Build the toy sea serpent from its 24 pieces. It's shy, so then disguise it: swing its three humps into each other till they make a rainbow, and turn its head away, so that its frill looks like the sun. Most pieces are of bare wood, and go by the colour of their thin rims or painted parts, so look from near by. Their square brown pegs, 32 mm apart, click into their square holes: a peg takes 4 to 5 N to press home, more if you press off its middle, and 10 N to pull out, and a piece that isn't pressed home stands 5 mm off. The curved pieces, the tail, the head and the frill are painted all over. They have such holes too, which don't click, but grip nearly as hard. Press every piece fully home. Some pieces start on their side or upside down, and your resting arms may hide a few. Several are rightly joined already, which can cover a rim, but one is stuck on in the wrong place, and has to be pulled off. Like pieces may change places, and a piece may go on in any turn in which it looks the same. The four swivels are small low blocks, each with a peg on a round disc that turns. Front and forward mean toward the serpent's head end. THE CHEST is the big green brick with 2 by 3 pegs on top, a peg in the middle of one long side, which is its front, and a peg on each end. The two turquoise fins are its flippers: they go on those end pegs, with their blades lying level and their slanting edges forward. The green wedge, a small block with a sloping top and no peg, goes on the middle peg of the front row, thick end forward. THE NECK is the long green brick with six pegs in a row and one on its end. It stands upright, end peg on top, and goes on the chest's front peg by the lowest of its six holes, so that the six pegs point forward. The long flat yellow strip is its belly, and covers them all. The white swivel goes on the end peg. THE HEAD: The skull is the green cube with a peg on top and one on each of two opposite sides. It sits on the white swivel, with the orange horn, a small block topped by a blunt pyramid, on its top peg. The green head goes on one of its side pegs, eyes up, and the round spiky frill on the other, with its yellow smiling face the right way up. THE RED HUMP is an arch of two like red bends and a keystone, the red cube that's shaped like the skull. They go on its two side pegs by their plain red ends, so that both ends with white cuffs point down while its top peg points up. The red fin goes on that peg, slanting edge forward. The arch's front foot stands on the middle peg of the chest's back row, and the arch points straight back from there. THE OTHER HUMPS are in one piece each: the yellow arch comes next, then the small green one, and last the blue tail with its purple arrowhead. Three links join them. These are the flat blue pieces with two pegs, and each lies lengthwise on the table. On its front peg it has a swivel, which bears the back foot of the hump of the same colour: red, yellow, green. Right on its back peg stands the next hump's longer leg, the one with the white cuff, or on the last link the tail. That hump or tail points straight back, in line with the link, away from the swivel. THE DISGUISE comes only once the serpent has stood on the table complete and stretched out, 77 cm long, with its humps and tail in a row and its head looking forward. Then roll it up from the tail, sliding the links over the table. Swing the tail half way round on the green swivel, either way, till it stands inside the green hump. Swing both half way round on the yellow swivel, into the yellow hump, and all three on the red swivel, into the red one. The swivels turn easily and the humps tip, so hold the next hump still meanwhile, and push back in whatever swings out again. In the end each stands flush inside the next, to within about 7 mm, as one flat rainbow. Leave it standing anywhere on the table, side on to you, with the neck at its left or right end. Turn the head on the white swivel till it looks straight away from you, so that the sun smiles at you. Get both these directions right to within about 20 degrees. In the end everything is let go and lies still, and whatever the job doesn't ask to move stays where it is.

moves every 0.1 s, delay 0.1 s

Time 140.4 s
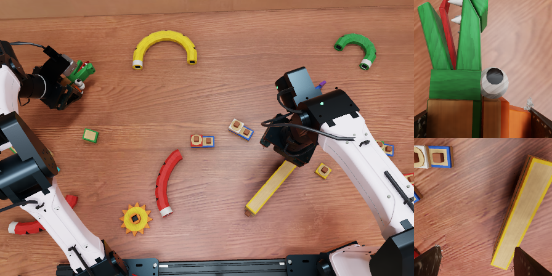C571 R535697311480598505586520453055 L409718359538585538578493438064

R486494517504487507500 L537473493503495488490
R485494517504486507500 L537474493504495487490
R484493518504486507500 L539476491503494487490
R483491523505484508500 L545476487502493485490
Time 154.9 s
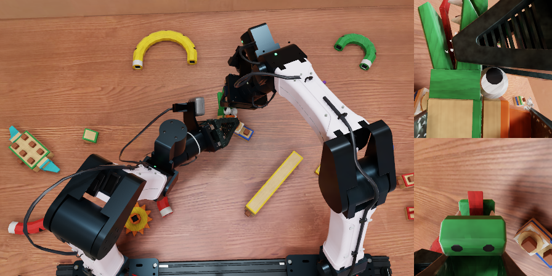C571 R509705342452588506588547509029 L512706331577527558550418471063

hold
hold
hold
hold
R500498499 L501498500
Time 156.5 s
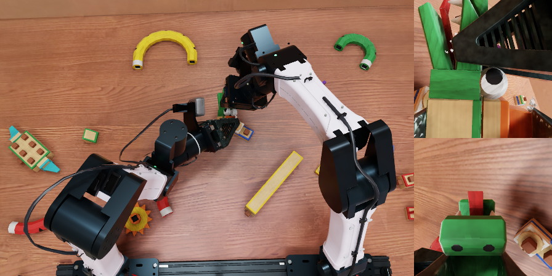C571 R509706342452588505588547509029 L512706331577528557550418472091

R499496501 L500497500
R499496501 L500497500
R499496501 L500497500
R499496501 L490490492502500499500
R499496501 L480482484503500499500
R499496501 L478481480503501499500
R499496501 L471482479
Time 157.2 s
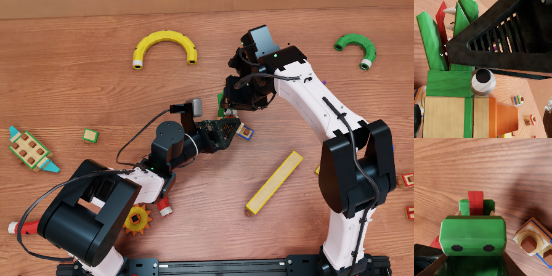C571 R509706342452588505588547509029 L510703330577525559549418470091

R499496501 L467489476
R500497501 L464489474
R500496501 L464484478
R499497501 L465482482501504501500
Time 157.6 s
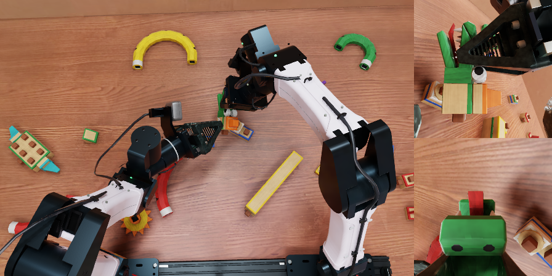C571 R509706342452588505588548508029 L497696325576525560550418472091

R499497501 L466480484501504501500
R498497499502496499490 L471477486503505500500
R497497497503492498490 L475474489505505500500
R495497497505489498490 L477469493506506500500
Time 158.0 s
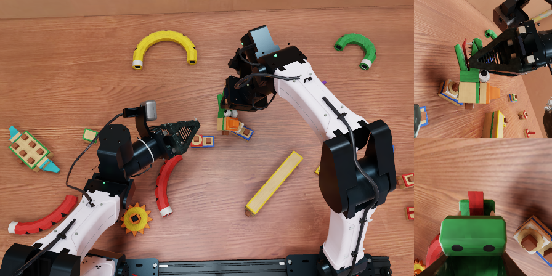C571 R510706340453588503588547509029 L485690323575527561551418474091

R493496498507487498490 L477464496508506500500
R491496498508484497490 L474463494508506500500
R491496497508483496490 L471466490507506501500
R491496498509482495490 L469468488506506501500
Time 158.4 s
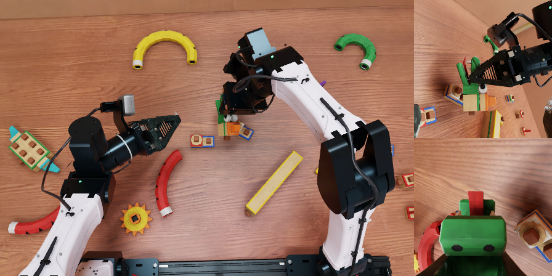C571 R509706338454589500587545520029 L476683323574527561551419473091

R491498498509481495490 L469468489507506501500
R492500498509481495490 L469468490507506501500
R493501499509482495490 L470470490507507502500
R494503497508482494490 L470470491508507502500
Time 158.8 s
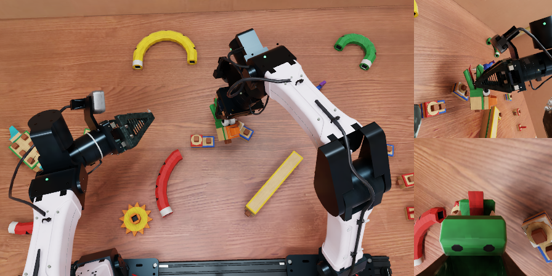C571 R506705334457590497582540540029 L461675321574529561552417477091

R494504496508481493490 L468471493509507502500
R494505496508482494490 L469473494510506502500
R493505494508479493490 L482486495510506501500
R493506491508477492490 L495499494509506500500
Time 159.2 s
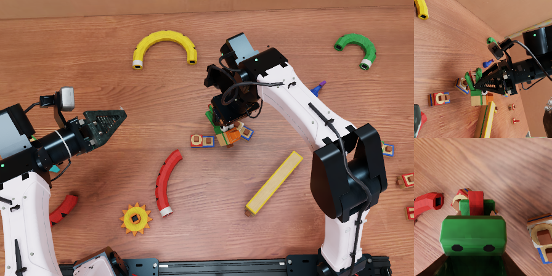C571 R505705331462592494577535554029 L452669319575531559551417479091

R493507489509475492490 L503503494505505499500
R493507488509474492490 L503502495503503498500
R495508486508474491490 L502501495501502497500
R497509484508473490490 L502501495500502496500
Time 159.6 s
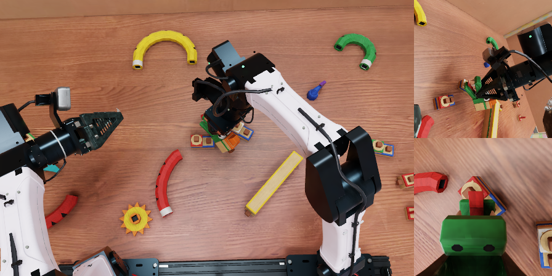C571 R502707326469595492563527573029 L451669319576529558553420472091

R498510483508473490490 L502501495500502496500
R500511482507473490490 L502501496500502496500
R503512479506473489490 L502500497501501496500
R505512478506474489490 L502500497500501496500
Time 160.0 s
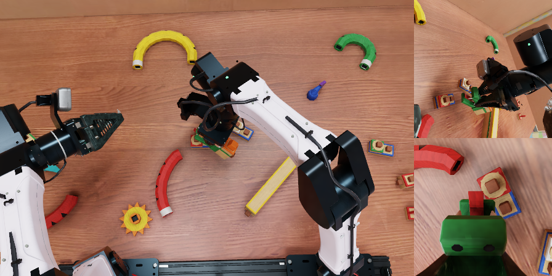C571 R500708320479597490543518588029 L451670319576529558553420472091

R503508479507474490490 L502500496500501496500
R502503482508473491490 L502500495499501495500
R500498484509473492490 L502500495499501495500
R500495485510473493490 L502501495499501495500
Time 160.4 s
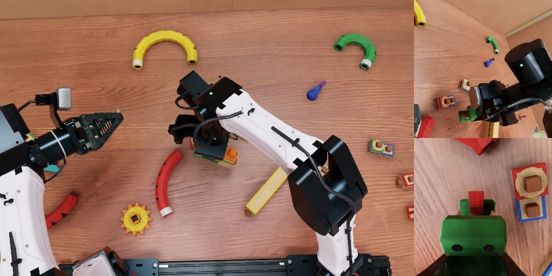C571 R498712313490599490520512597029 L451670319576529558553420471091

R500494484510474493490 L502501495499501496500
R500494485511474493490 L502501495499501496500
R500496485510474492490 L502501496499501496500
R501497486510473492490 L502500496499501496500
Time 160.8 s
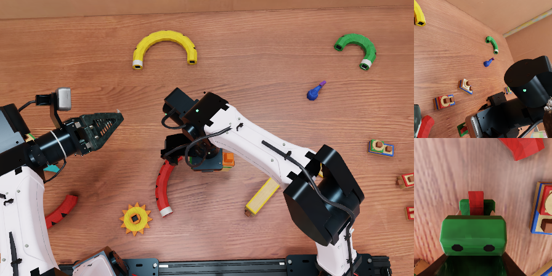C571 R496712307498600494494506600029 L451670319576529558553420471091

R501498487510473492490 L502500496499501496500
R501498487510474492490 L502500496499501496500
R500508487509475492490 L502500496500501496500
R500516489508477492490 L502500496500501496500
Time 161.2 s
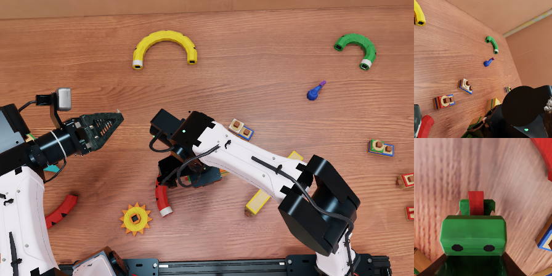C571 R495714300506600500468502595029 L451670319576529558552420471091

R502514494507483493490 L501501497500501496500
R505516499505489494490 L501501497499500497500
R505519503504494496490 L501502497499500497500
R506521503502497495490 L501502497499500497500
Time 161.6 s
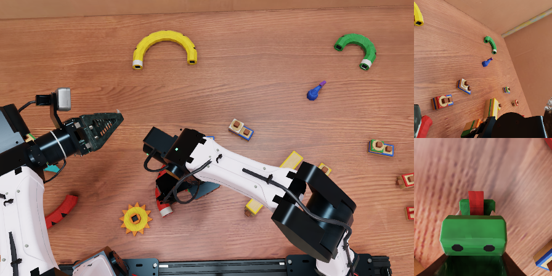C571 R494718297508600505454499589029 L451669319577528558552420471091

R507521501501498495490 L501502497499500497500
R507521501501498495490 L501502497499500497500
R507520501501498495490 L501502497499500497500
R507518501501499495490 L501502497
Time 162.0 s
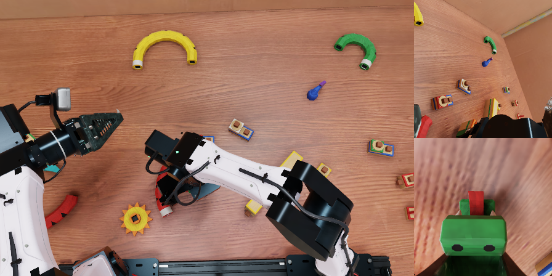C571 R494722298509599506452499588029 L451669319577528558551419471091

R507518501501499495490 L501502497
R507515501501499495490 L501500498
R506511502502499496490
R504507502502499497490
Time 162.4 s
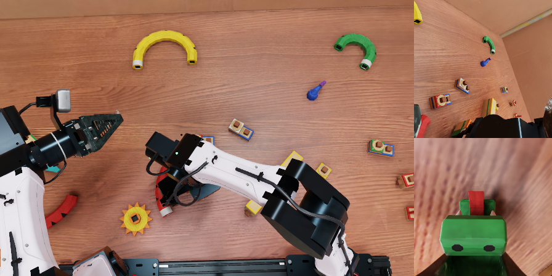C571 R494724298509599505452500588029 L451670318577527558550418471091

R504506502502499497490
R505506502502499497490
R505506502502499497490
R505506502502499497490
R505506502502499497490
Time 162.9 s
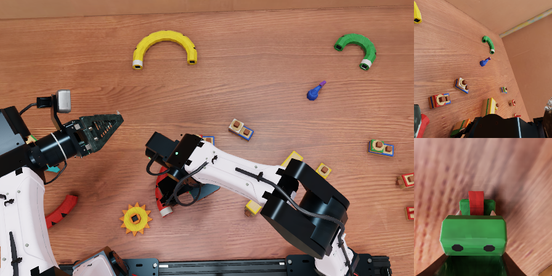C571 R494724298509599505452500588029 L451670318577527557549418472091

R505506502502499497490
R504505501502499497490
R503504501
R502504500
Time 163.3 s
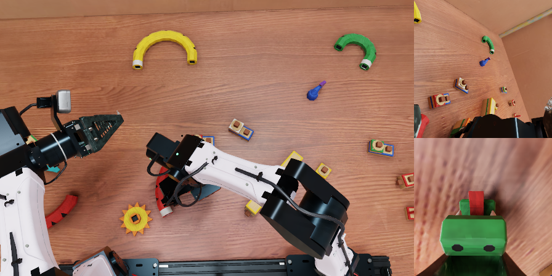C571 R495725298511599507452499588029 L451670318577527557549418471091

R501503499
R500503499
R500503499
R500503499
R500503499
R500503499
R500503499
R500502499
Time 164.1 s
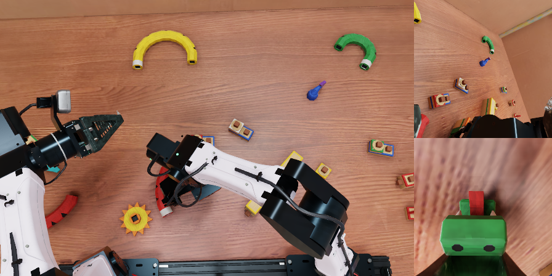C571 R495726298511599508452499588029 L451670318577527557549418471091

hold
hold
hold
R500500499500500500532
R500500500500500500532
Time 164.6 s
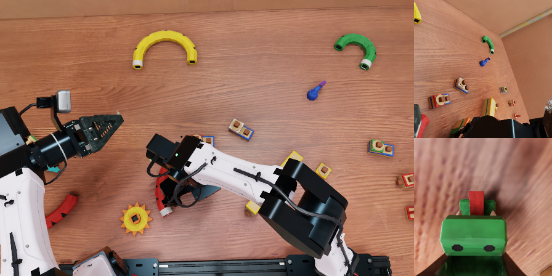C571 R495726298512599508452499587034 L451670318577527557550418471091

R500500499500500500526
R500500500
hold
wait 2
R494487502501500502500 L497503502497497501466
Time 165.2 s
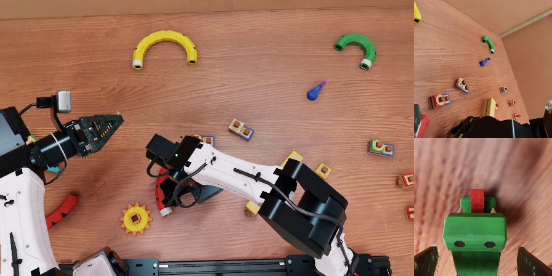C571 R495726298512599508451499587060 L451670318577527557550418471091

R489473504502500505500 L493506503493494502466
R482459508504500508500 L490508504490491504484
R480460509505500509500 L491508504491492504500
R482452506505500509500 L488508507489489505500
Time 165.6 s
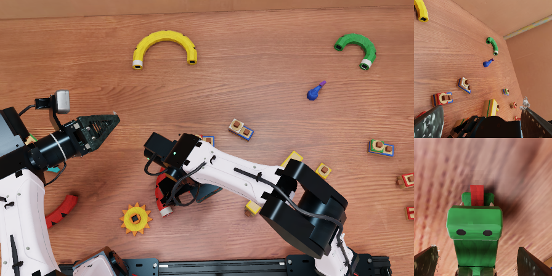C571 R494723299512599508451499587060 L450671318575530559551417478058

R487445501504500507500 L484508510487487506500
R487451502504500508500 L486505509490489505500
R485447503505501509500 L484506510489488506500
R489444500504502507500 L483508511487487506500
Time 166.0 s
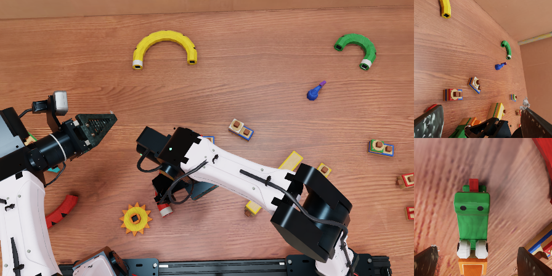C571 R492712298511599509450498587060 L447675319567541562555417495058

R489449500504502508500 L485506511489489506500
R494473500502502505500 L483508512486487506500
R504496497499502500500 L482512512484485506500
R504500497 L480515514481484506500
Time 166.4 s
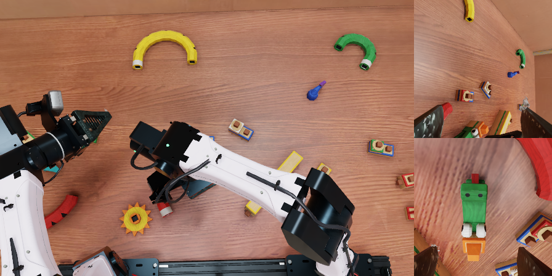C571 R491705298510599509449497586060 L443677321558550564558419510058

R503499497 L479517513480483506500
R503498497 L478517514479482507500
R503498497 L478517513480481508500
R503498497 L477517513480481508500
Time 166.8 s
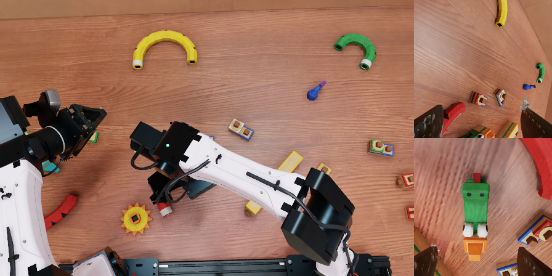C571 R491705297511599509449498586060 L438683324545566560557427537058

R503498497 L476517512479481508500
R503498497 L475517512479481508500
R502498498 L475517512480481508500
R501497499 L475517512480481509500
